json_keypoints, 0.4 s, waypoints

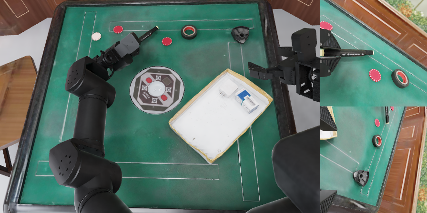R 477 -231 118, 80 13 -59, 16 -99 0, 108. L 726 135 48, 67 -46 -58, -74 -31 -60, 15. Camera 75 197 848, 43 -9 -90, -31 -95 -6
{"right": {"points": [381.7, -246.2, 189.2, 467.0, -167.8, 118.1, 487.3, -293.9, 118.2]}, "left": {"points": [645.8, 190.0, 117.1, 713.5, 129.0, 37.1, 739.2, 140.0, 58.1]}}

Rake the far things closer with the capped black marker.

{"left": {"points": [682.3, 263.0, 116.2, 776.4, 243.8, 43.5, 786.1, 256.5, 55.5]}}
